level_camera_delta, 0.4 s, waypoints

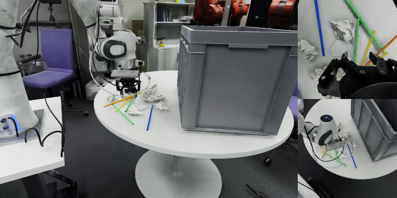R -111 393 905, 0 100 0, -99 0 10, 65. Camera 458, 0 41 91, 100 0 0

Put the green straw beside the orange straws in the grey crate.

R502541501501500500465
